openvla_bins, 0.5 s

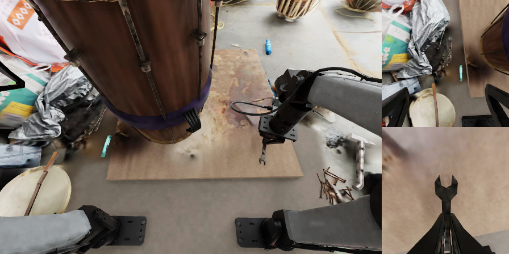R 254 45 525, -1 54 84, 95 28 -16, 10. L -389 -88 300, -1 0 100, 100 3 1, 98. Camera 550, 0 -46 -89

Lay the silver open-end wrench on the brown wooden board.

114 133 141 127 133 136 0 128 128 128 128 128 128 255
